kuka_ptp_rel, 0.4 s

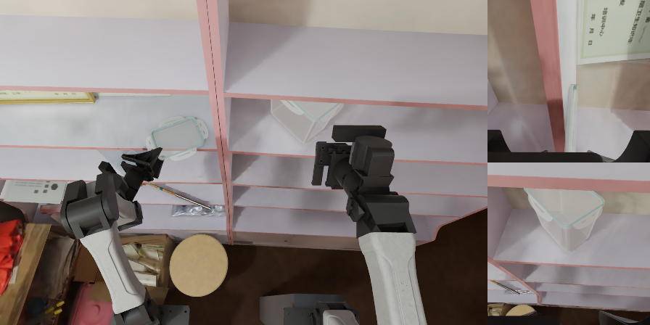R joints 1 71 73 -41 -1 -1, 338 -221 837, 77 2 -64, 3 -100 0, 74. L joints 21 140 49 85 36 -87, 480 264 611, 96 -26 -9, 9 -1 100, 47. Camera 52 -3 1465, 43 -1 -90, 2 -100 2

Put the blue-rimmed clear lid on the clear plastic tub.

L: PTP_REL {A1 -0.05, A2 0.03, A3 -0.25, A4 0.73, A5 -0.02, A6 -0.12}
L: GRIP(0.0)
